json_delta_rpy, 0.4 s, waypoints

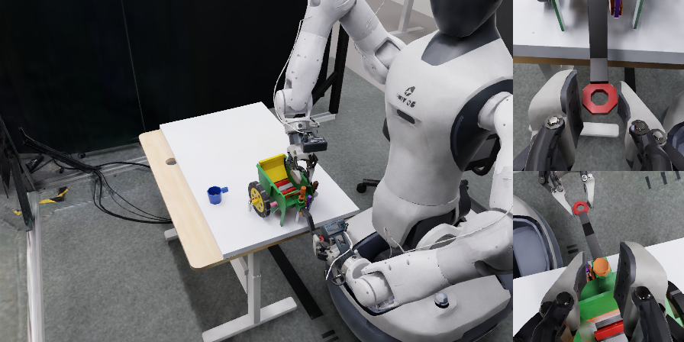R 375 -71 194, 18 69 -70, 97 -24 1, 22. L 366 27 40, 7 -97 -21, -100 -8 0, 28. Camera 880 695 971, -32 -71 -63, -91 41 0

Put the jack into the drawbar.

{"right": {"position": {"x": 0.3, "y": -4.2, "z": 10.4}, "rotation": {"roll": -16.0, "pitch": 4.3, "yaw": -0.9}, "grip": 0.17}, "left": {"rotation": {"roll": 0.0, "pitch": 0.1, "yaw": 0.0}, "grip": 0.00}}
